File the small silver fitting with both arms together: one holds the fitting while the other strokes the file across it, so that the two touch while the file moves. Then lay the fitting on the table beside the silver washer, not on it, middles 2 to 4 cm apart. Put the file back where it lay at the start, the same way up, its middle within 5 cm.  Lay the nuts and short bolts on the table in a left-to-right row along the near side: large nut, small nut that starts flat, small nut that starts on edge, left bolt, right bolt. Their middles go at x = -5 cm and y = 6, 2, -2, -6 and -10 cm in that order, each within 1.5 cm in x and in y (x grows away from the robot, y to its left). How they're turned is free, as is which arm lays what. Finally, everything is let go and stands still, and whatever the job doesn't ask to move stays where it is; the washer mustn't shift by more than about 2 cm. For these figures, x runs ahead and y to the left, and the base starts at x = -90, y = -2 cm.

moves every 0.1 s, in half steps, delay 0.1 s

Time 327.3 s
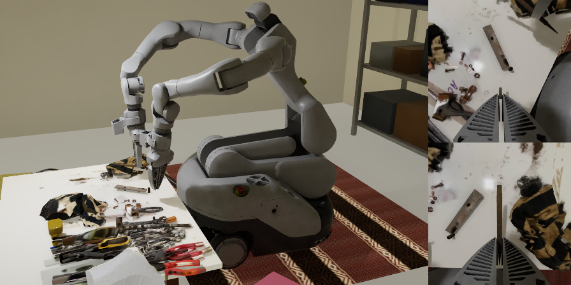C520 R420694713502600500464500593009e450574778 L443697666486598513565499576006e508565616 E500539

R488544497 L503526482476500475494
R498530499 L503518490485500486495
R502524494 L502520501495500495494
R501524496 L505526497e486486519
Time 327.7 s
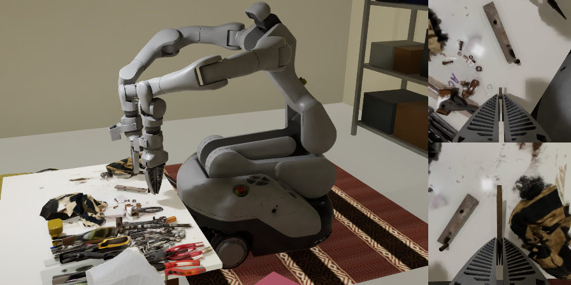C520 R417700713502600501467500594009e451582776 L443700663499600500565500576006e495565629 E500539

R501526496 L503526497e486482519
R503518497e507530498 L483502502
R502514499e507528498 L489504501
R505520505 L498512499
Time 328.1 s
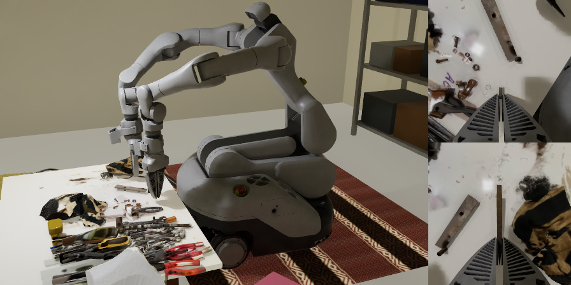C520 R417703712502600500467500594009e452585775 L444704663500600500565500576006e493564632 E500539

R501514502 L501512498e493488511
R502512499 L501512498e492486512
R502512499 L487502501
R502514499 L494508500
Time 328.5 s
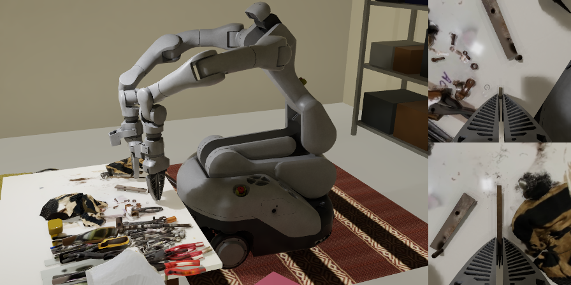C520 R417705713502600501467500594009e453588775 L444706663500600500565500576006e492563633 E500539

R501510498 L499508498
R501508498 L499508498
R502508499 L499510498
R502508499500498500514 L499508498500498500515e495492509
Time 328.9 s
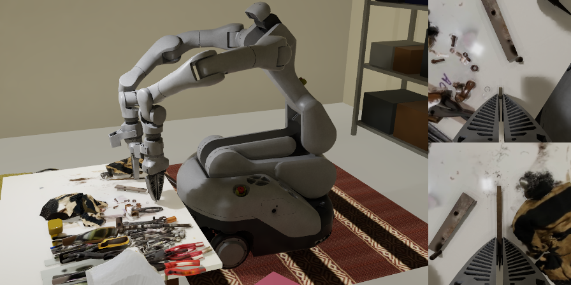C520 R417707713502600501467500594009e453589774 L444707663500600500565500576006e492563634 E500539

R502506499500498500514e504514499 L499506496500498500515e496490507
R500504500500498500513 L492496500501500502512
R501504502 L494498498
hold
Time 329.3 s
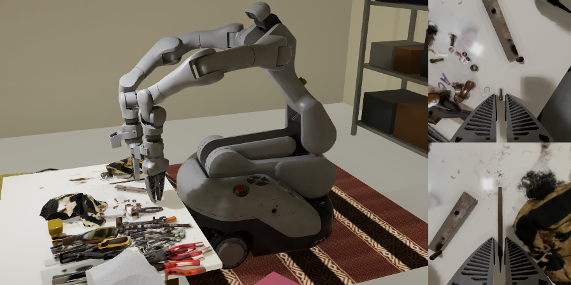C520 R418707712502600500466500594021e453590774 L444708663500600500564500577019e491562635 E500539

hold
hold
hold
hold
hold
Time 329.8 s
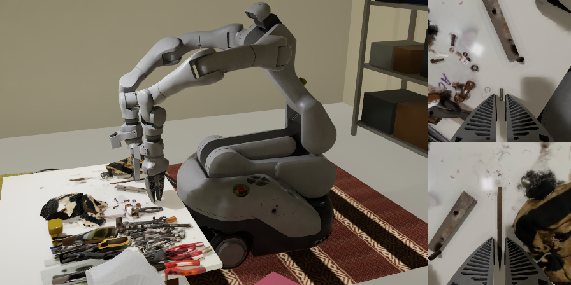C520 R418707712502600501466500594021e453590774 L444708663500600500564500577019e491562634 E500539

hold
R500494500 L501494498
R500486500 L500488500
R500450500 L492456498
R501418498 L486428498
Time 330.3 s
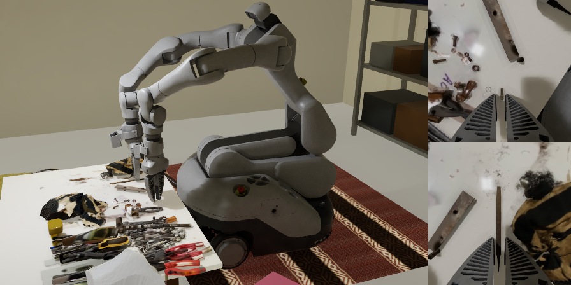C520 R418706713502600501465499594021e453589775 L443705662500600500564500576019e491561635 E500539

R495412509498500501500 L459440499500498500505
R496420522498496501500 L440468498498500499505
R498424529 L429482495
R499450518498498499500 L455490498
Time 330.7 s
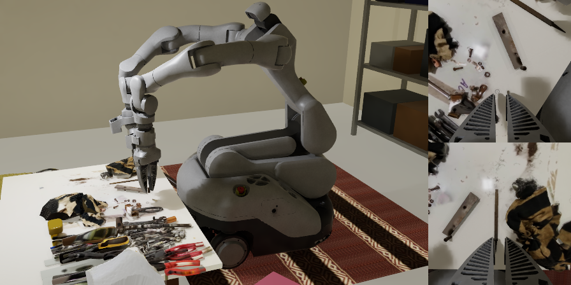C520 R418691716502600501463500593021e451579782 L435696662500600500564500576022e490556639 E500539

R503466534498496501500 L468514497
R511470553500494500500e502444554 L466532497e478520544
R506466568499494502500e504436561 L463542500e476530551
R499468535 L472526503
